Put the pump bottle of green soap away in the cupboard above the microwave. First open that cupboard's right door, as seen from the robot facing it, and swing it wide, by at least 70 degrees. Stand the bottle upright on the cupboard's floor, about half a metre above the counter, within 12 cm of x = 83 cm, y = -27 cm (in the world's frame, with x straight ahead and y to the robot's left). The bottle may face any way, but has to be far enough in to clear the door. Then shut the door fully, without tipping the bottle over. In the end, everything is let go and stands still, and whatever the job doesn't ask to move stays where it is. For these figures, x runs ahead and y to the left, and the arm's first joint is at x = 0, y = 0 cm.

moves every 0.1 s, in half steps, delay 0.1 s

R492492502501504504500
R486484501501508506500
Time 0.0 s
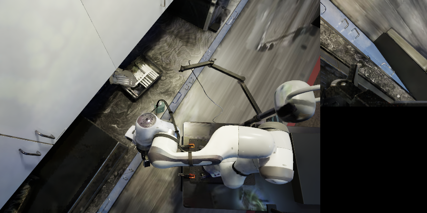C573 R474748260489593466527470408088e600671262

R464458504504520516491
R446434507506530525491
R420400511511540537483
R405378514514548542490
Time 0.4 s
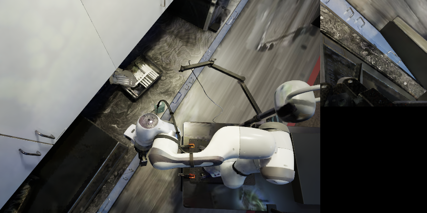C573 R467742261476592470519474405076e601672261

R393364519519552545483
R386362523521552544490
R377364527523550544484
R370368531522548542492
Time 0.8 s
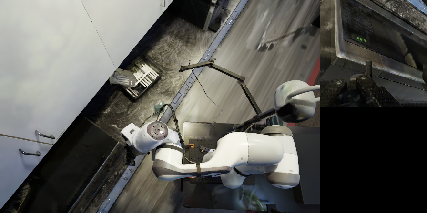C573 R451722263449585488499485401056e602672257

R358374535524544540487
R348378536523540538494
R338386538520534534490
R334390537518528531500
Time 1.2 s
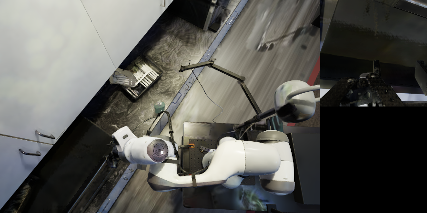C573 R435706266434575508483495402043e596671253

R340402538515522527493
R346410536512518524500
R366426534508512519500
R383436527506508515500
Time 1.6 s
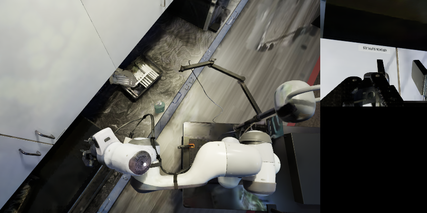C573 R415693270426564521473500404036e580670253

R410450521503504512500
R432460516502504510500
R455470511502502508500
R471478507503502505500
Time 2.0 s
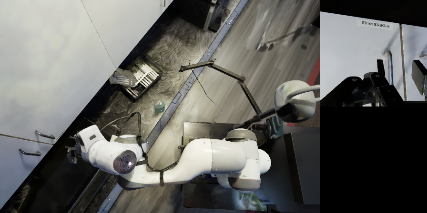C573 R403688273424560523471500404036e569672255

R481482505
R487484505
R489486505
R491488504
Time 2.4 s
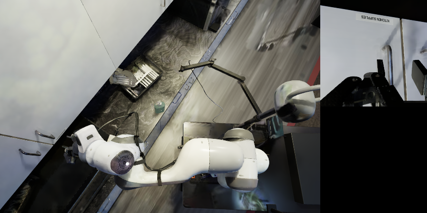C573 R402687273423560523471500404036e568672255

R491490504
R492494502
R494498501
hold
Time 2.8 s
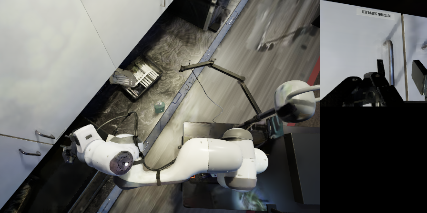C573 R401686274423559524470500405036e567672255

hold
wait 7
R488504503
R473506508
R440512516
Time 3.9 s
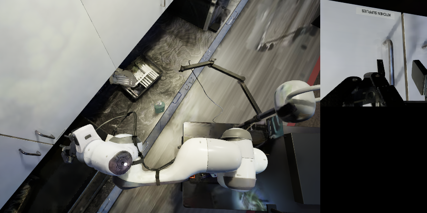C573 R400686274423558524470500405036e564673256

R409518523
R389522528
R382522530
R401516525
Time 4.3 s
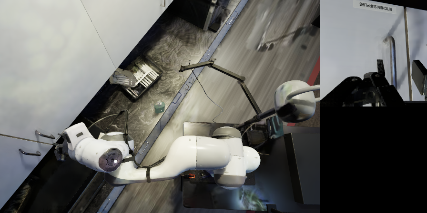C573 R391688276422558524470500405036e557675258

R422510518
R451500510501500498464
R472494503501500498464
R486492495503498497468
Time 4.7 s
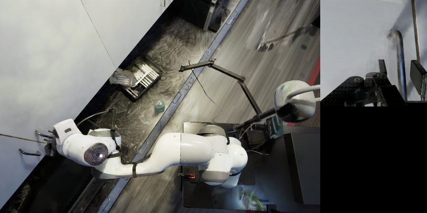C573 R380691280422558524469498405023e546681260

R494494493503498497478
R497496497503498495488
R498498500503498495491
R498496499503498497491
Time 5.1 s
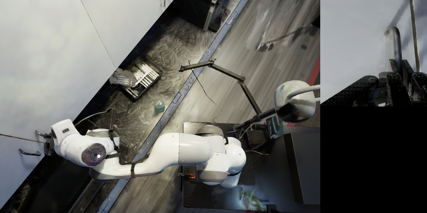C573 R379690280422558524469498405009e544682260

R498496499502498500491
hold
hold
hold
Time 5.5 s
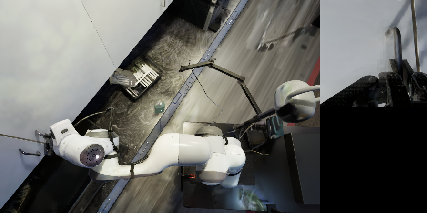C573 R379690280423559525469500405009e544682260

hold
R505496495
R512496491498496500491
R534496478498492500491
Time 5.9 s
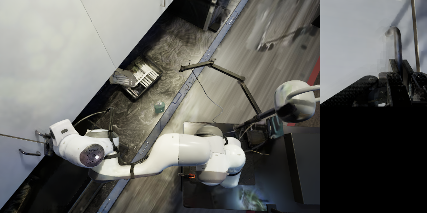C573 R379690280423559525470500405009e544681260

R556494466498488500491
R595494451499484502491
R629492437499480502491
R666492428499478502491
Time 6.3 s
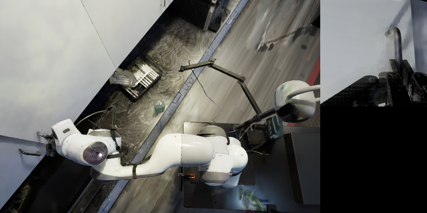C573 R382690278422560521475500403009e548679259

R694490424499476502491
R716490431499478502491
R726488441499482504491
R730488456501486506491
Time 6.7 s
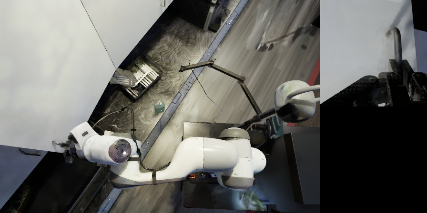C573 R404690268422561509489500401010e571672255

R731488468500488508491
R727488486500492508491
R726488498500494508491
R723488513500496508491
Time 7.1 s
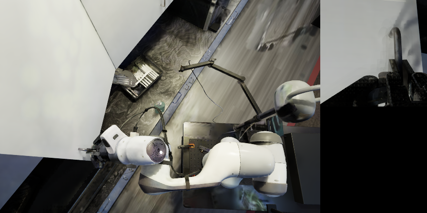C573 R428689264421562503496500400010e594671252

R720488526500498508491
R717488541500502508491
R712488555500504508491
R705490569500508508491
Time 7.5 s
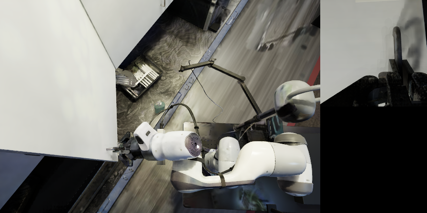C573 R458688266421562500500500400010e622679252

R697490579500510508491
R688490591500514510491
R680490601502516510491
R670492612504522509491
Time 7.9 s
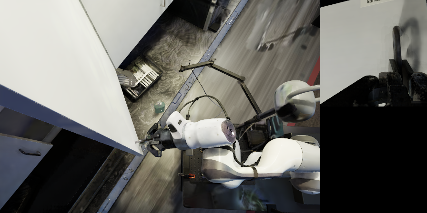C573 R480687274421562498500497400009e640690251

R662492620506524509491
R641494621508528508491
R624496619508528506491
R598496604508528506491
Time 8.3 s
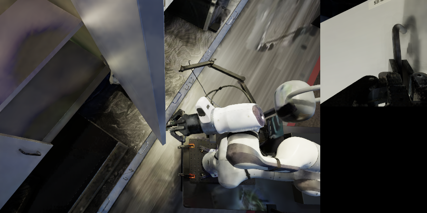C573 R504686290420560502495497400010e652704246

R577498593507526504491
R551500570509522502491
R535500553509520502491
R519500537506516501514
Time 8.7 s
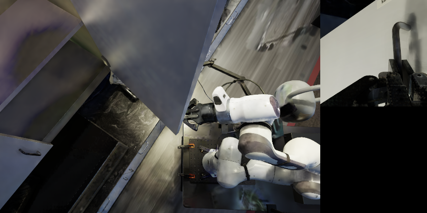C573 R513685299419559507489497401010e655710243

R510502526506514501513
R507502521506514499513
R503512514505512497500
R498522511505510495500
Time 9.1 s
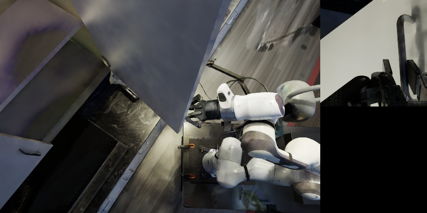C573 R515682302418557509487498401023e655710242

R498526509505510495500
R497526507503510495500
R497524505503510495500
R497518503501508498500
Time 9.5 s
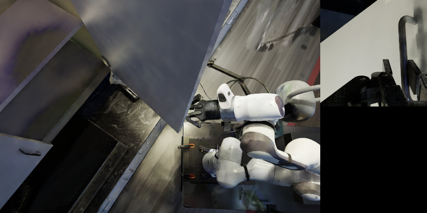C573 R515684303419558512485499401023e655710241

R499510502
hold
hold
R500496498
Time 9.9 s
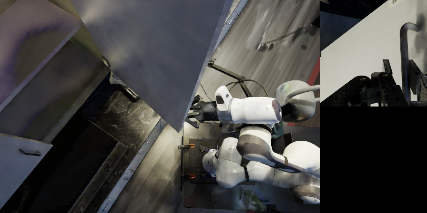C573 R515686303421559515482501402023e655710239

R499496496
R499496496
R499496496
R499496496
R499496496
R499496496
R499496496
R499496496
R499496496
R501498496
R501498496
R501500496
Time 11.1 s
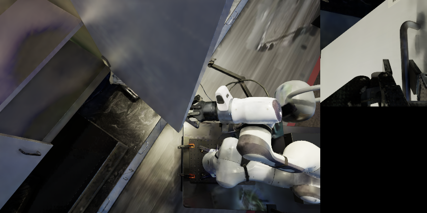C573 R515685304420558515482500402023e655710239

R501500496
R501502496
hold
hold
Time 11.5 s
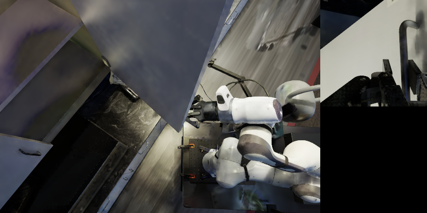C573 R515685303420558515482500402023e655711239

hold
R513502495
R527504494
R564508483499508494500
R597516475497514488500
R609526464496528484500
R607532456497538480500
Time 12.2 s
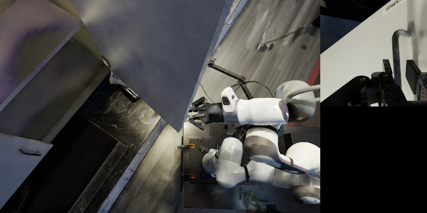C573 R522686301421560514481498402023e657715237

R577544443499548478500
R548558435498554476500
R505578419496560476500
R474592406495566479500
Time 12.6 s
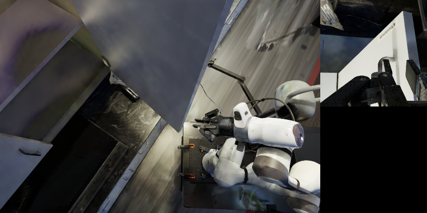C573 R533691289432568529459498409023e655724221

R439606399494568483506
R420616404497570488506
R405624430501568494510
R399628454504566499505
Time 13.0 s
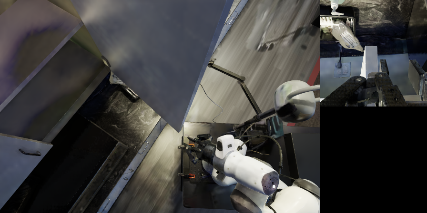C573 R523704273447573544436499423030e648727207

R393626492509562504511e417492419
R392626519512558507507e413478428
R392630554514552509516
R393636577516546508511
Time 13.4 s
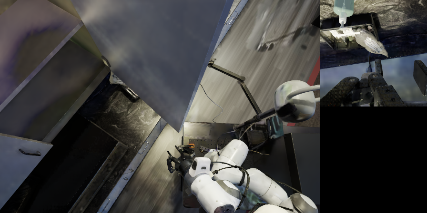C573 R506725269462567563414500449042e635728194

R403640605521544510518
R414642623523542509509
R432642637527538508516
R446642644529534508508
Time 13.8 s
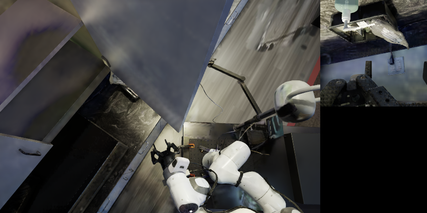C573 R492744283472556578406499467060e618726184

R463642648530528507514
R480642649530526505506
R499640646532522505509
R515638644532520505500
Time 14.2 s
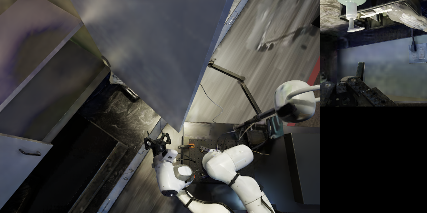C573 R488761301480542588402499478074e597729177

R531628632532516505506
R545612621531512503500
R549586602529510501500
R548566583527506502500
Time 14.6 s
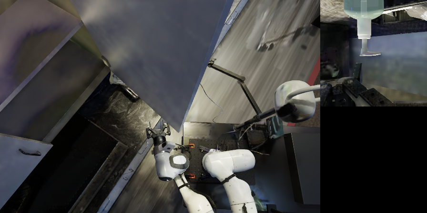C573 R491781319485529595401499485079e574739174

R539542561521504501500
R531528544516502500500
R521514530510502500500
R516508523506502501500
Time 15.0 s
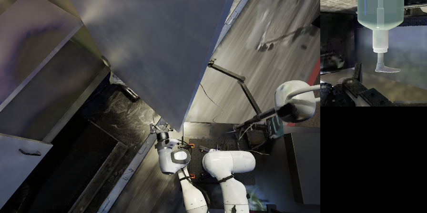C573 R495788326486520597401500486079e567751174

R512506518
R512508518
R512510516
R512510516
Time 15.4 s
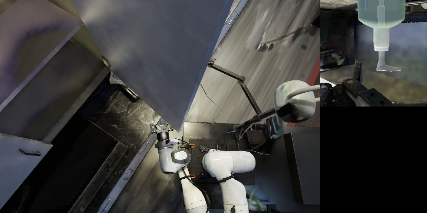C573 R496788327486518597401499486079e567753174

R512508516
R507504513
R504502507
hold
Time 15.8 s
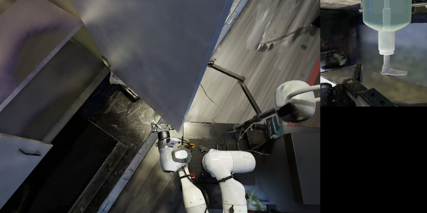C573 R497789329487518598401499487079e566754175

hold
R497500497
R497500497
R497500497
R497500497
R497500497
R497500497
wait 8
R503502512
R502506524
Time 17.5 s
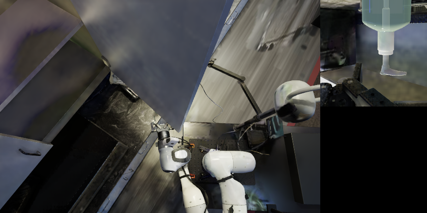C573 R497789329487517598401500487079e564755175

R500514551
R496520579
R494526596
R491530601
R489530591500502498495
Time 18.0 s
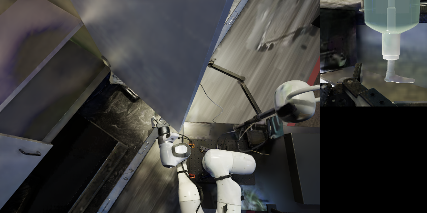C573 R497790339487518598401499487079e552755180

R486528579501502498495
R486524561501500498495
R485520549
R487518534
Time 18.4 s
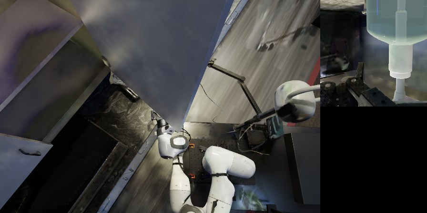C573 R496792348489518598401499489074e539756187

R489516525
R494514518501496498460
R495514512501496498460
R496514509500498498460
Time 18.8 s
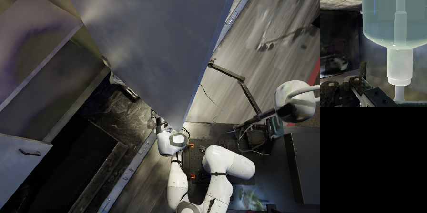C573 R495793351489518598401499489065e536757190

R498514509500498498460
R498514509500498498460
R498514509500498498460
R498512509500498498471
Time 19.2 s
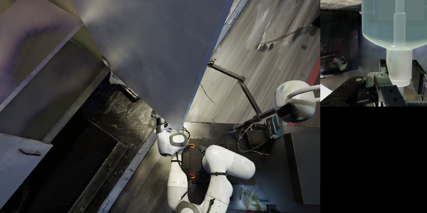C573 R495793351489518598401499489028e535757190

R500512508500498498474
R499512506500500500474
R501512504500502500474
R502512501
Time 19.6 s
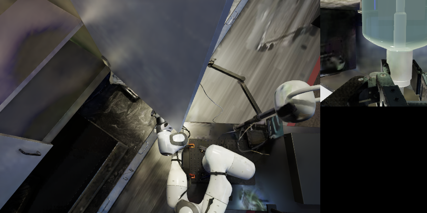C573 R495793352487517598401500487026e534758191

R502512500
R503512497
R503512497
R503512497
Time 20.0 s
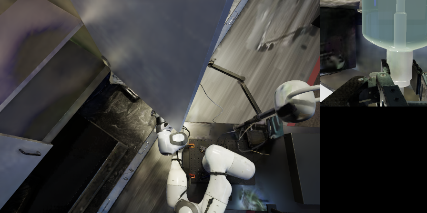C573 R495793353487516598401500487026e534759191

R503512497
R503512497
R503512497
R503512495
R503512495
R503512495
R503512495
R503512495
R503512495
R503512495
R503512495
R503512495
R501498496
R501484494
R492444483496500501490
R481406474496498501490
R459364446496494501490
R443334423497490503490
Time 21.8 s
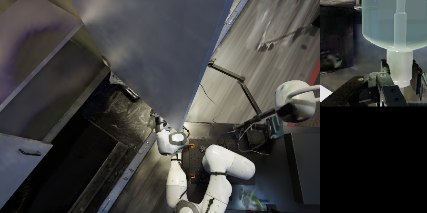C573 R491789352486516598401501486026e535756190

R433332397496488501490
R429344381494486501490
R428358377494486499490
R423364381494486499490
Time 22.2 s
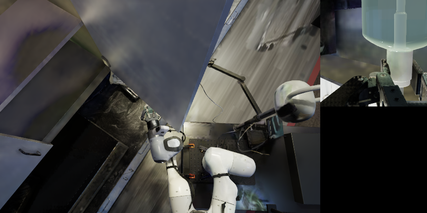C573 R476765336477515596403500477026e547744183

R421360389496488499490
R419352400496490499490
R425336415496492499490
R432324428496494499490
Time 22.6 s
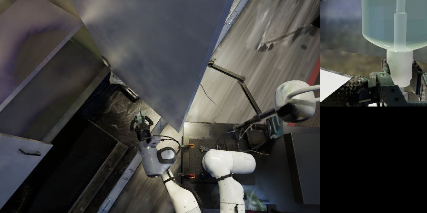C573 R461746318471515594405500470026e559737178

R442312446496496499490e517434510
R449306459493498497490e504426518
R455302474493496497490
R456298488493496497490
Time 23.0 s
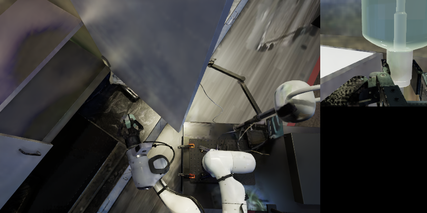C573 R452724310469514594405500468026e561732179

R451296503493490497490
R448296516493486496490
R436300525491476496490
R425304530491468496490
